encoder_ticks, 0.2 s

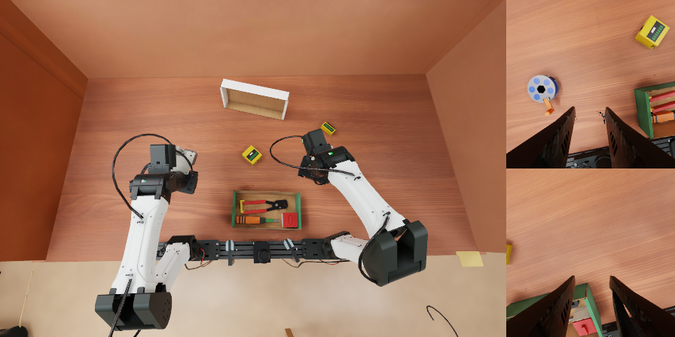R joints 18 83 58 -57 6 38, 263 -184 102, 17 -7 -98, -35 -94 0, 48. L joints 0 64 53 -60 5 15, 234 240 150, 33 -8 -94, -25 -97 -1, 41. Camera 39 25 878, 30 0 -95, -1 -100 0
2256,2993,2708,1403,2121,2478,48,2050,2772,2650,1365,2104,2219,41

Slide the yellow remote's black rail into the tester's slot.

2201,3058,2792,1408,2109,2463,56,2050,2772,2650,1365,2104,2219,40
